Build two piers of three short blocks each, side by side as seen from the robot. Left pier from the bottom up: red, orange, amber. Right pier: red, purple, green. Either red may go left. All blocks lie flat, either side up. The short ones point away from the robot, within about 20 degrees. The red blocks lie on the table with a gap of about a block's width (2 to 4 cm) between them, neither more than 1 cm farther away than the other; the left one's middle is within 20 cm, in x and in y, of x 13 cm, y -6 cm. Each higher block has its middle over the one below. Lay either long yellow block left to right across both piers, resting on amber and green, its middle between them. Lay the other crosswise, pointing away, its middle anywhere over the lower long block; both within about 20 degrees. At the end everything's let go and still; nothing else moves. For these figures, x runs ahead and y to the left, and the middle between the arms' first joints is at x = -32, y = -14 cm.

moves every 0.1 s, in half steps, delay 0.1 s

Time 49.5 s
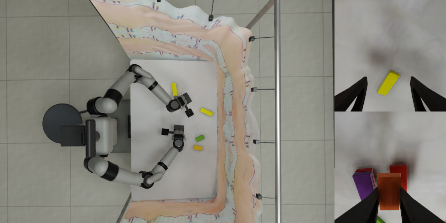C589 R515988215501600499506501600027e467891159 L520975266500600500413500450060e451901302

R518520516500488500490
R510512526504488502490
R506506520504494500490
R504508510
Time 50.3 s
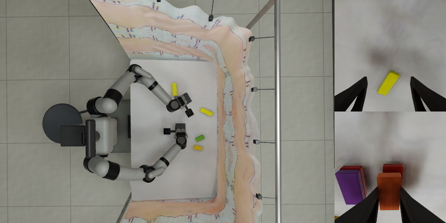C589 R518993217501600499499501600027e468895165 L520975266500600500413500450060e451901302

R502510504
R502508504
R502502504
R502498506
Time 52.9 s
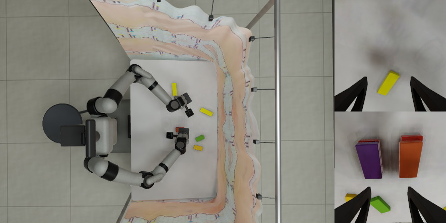C589 R527986208518598500504499600052e466890156 L520975266500600500413500450060e451901302

R540496434496508480500
R542500434496508478500
R538500440496508480500
R520500462498504490500
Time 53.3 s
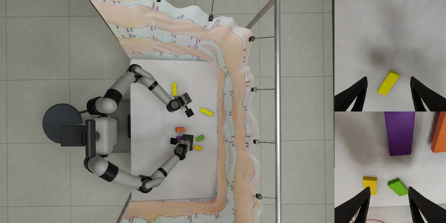C589 R537985196532595497510500600052e465888152 L520975266500600500413500450060e451901302

R514504470498504492500
R520506468498504490500
R522506462498504488500
R516510462498506492500
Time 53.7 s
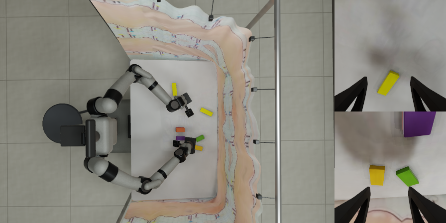C589 R541985193539592497511499599052e464888150 L520975266500600500413500450060e451901302

R510510468498506494500
R506506478498504496500
R506508484
R506512484
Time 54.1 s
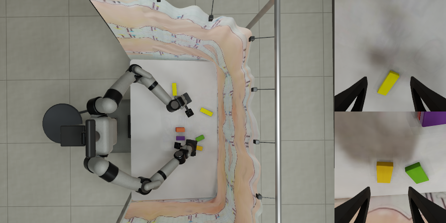C589 R543986189541591495513499599052e464889150 L520975266500600500413500450060e451901302

R504514488498502498500
R502512496
R506510502
R506510498
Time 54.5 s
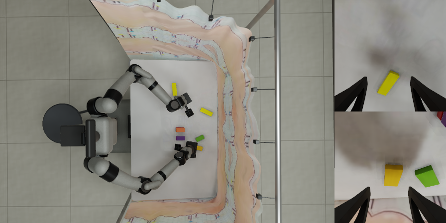C589 R543989186541591493514501599052e464891150 L520975266500600500413500450060e451901302

R504504500
hold
hold
hold
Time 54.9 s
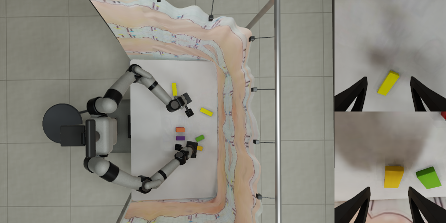C589 R544990186542591493514501599052e465892152 L520975266500600500413500450060e451901302

hold
R506512502502508506500
R512524504504518514500
R508530506504514514500
R500532510502504510500
R498528506
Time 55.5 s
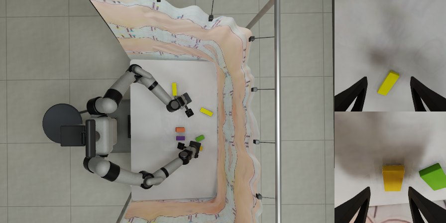C589 R547994186535593492523500597052e466895157 L520975266500600500413500450060e451901302

R502524502
R500516502500500500460
R496508502500500500460
R496502502500498500462
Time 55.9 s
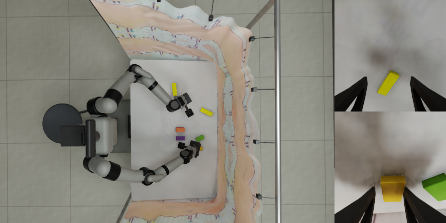C589 R547997186534594492523500597027e467897161 L520975266500600500413500450060e451901302

R500500500500500500474
R500500502500500500474
R498502500500500500474
R498484500
R500468500
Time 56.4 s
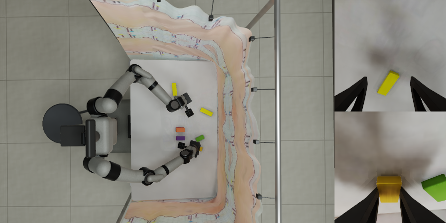C589 R547997188534594493522499597027e467896160 L520975266500600500413500450060e451901302

R494458506498486500490
R492454498496474498490
R478458514498468500490
R470460526498468500490
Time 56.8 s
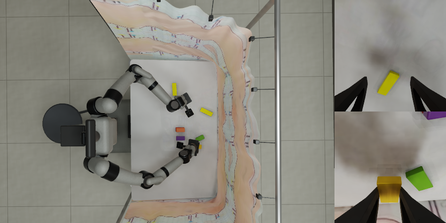C589 R544988192535594498508499600027e466892156 L520975266500600500413500450060e451901302

R482474516498482500490
R496488498
R500500488
R500502488
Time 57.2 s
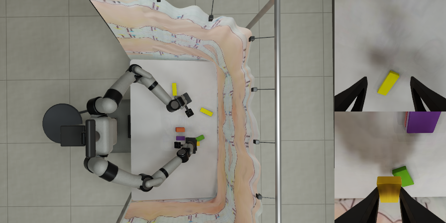C589 R542985195536593502499499600027e466888154 L520975266500600500413500450060e451901302

R500502492
R500500492
R500500492
R500500494
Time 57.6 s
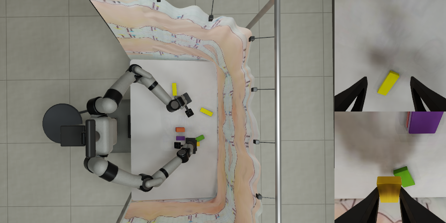C589 R542985195535594501499499600027e466888154 L520975266500600500413500450060e451901302

R500500494
hold
hold
hold
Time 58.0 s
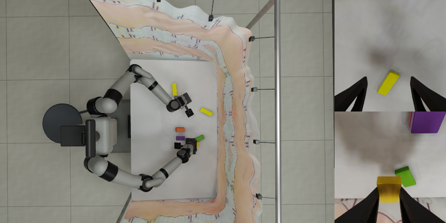C589 R542985194535594501499499600027e466888153 L520975266500600500413500450060e451901302

hold
R480494522
R460488542
R452488562
R454492560
R456496552
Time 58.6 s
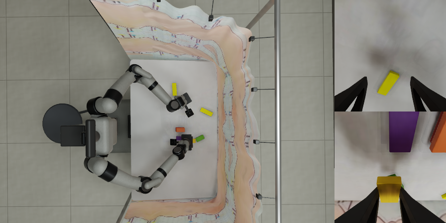C589 R533984203535594500498500600027e465887152 L520975266500600500413500450060e451901302

R454502548
R456502554
R454504554
R472502538
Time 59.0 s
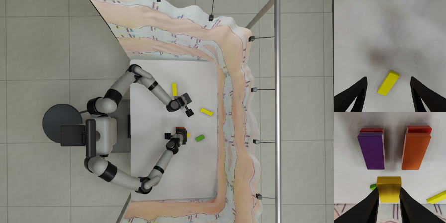C589 R524984211536593499499501600027e464887151 L520975266500600500413500450060e451901302

R476508532
R476512530
R470514538
R476510538
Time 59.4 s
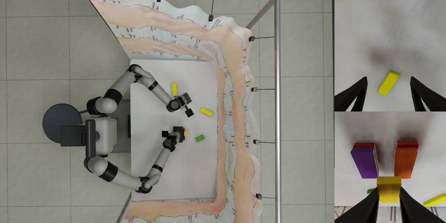C589 R520986214535594499500501600027e464888151 L520975266500600500413500450060e451901302

R482506532
R488502522
R492506518
R498508514
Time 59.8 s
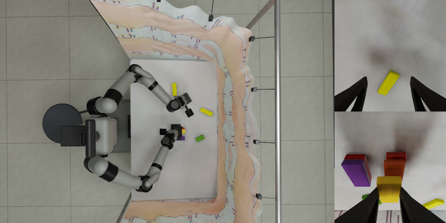C589 R518988216535594499500501600027e464890152 L520975266500600500413500450060e451901302

R496512514
R498512512
R500512510
R500512514
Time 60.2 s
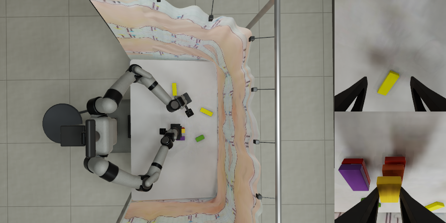C589 R518990217535594499500501600027e464891153 L520975266500600500413500450060e451901302

R500508512
R498502512
R500498512
R500498512
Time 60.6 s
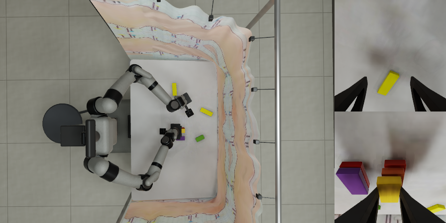C589 R518991217535594499500501600027e464892153 L520975266500600500413500450060e451901302

R500498512
R500498512
R498500512
R498500508
R498500504
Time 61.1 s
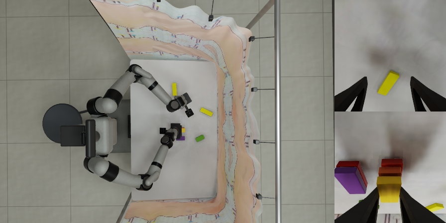C589 R518991218535594500500500600027e464892154 L520975266500600500413500450060e451901302

hold
hold
R500500500500500500518
R500500500500498500518
R500500500500498500516
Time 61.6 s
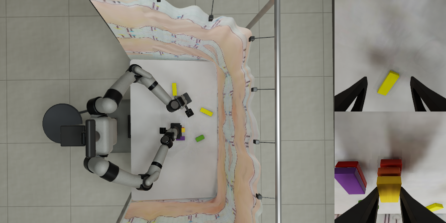C589 R518991218535594500500500600041e464892154 L520975266500600500413500450060e451901302

hold
hold
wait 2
R504476496500496500500
R510452492500494498500
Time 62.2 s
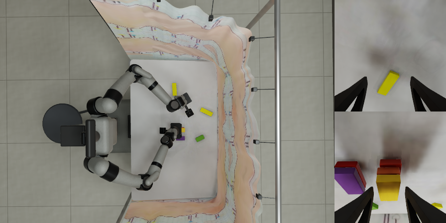C589 R517990219535594500498500600043e464891153 L520975266500600500413500450060e451901302

R534456480502484494510
R558478454502478492510
R566492440500480492506
R564494442500482490508
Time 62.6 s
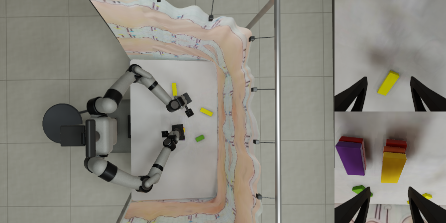C589 R524986214538592508482499598052e465887153 L520975266500600500413500450060e451901302

R566494454502478490508
R564498454502478492505
R558504458500482492500
R544502482502482494500
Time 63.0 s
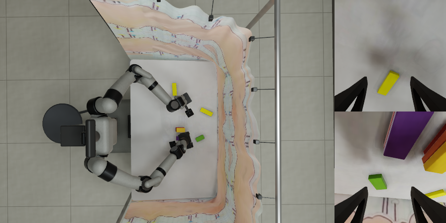C589 R537986203543589514467501595059e465886153 L520975266500600500413500450060e451901302

R534502490504484496500
R528506488502490496500
R522506486500492498500
R514502496
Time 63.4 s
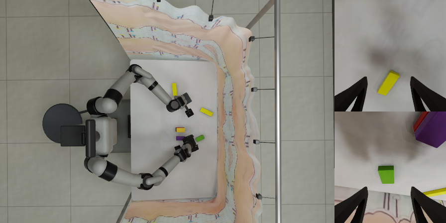C589 R543987200544588519458501591059e466888157 L520975266500600500413500450060e451901302

R512504500502498498500
R510508504
R510512502
R512506504502500498500
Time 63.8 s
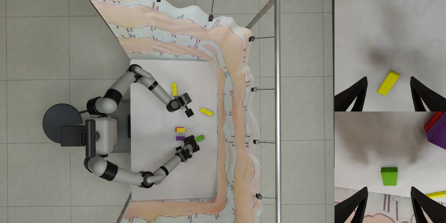C589 R544988200544588520457501590059e467889159 L520975266500600500413500450060e451901302

R510504504
R512506502502498500500
R512506502
R506502502
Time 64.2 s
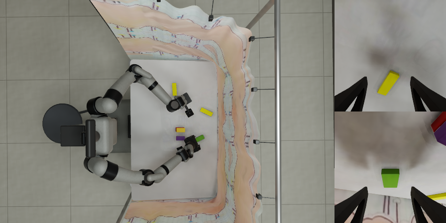C589 R546990200544588520455501589059e467891161 L520975266500600500413500450060e451901302

R502500504
hold
hold
R504498500
R502498500
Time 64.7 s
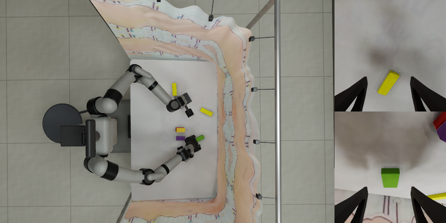C589 R546990200544587521455501589059e468891162 L520975266500600500413500450060e451901302

hold
hold
R506512504
R512526508
R508530512
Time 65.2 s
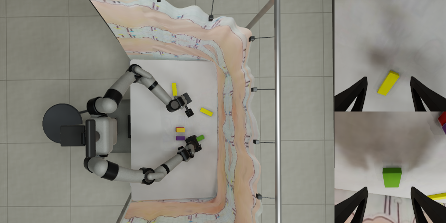C589 R548992200544587520456501590059e468893164 L520975266500600500413500450060e451901302

R504526516502498500500
R508518512
R510518508
R506512508500500500460
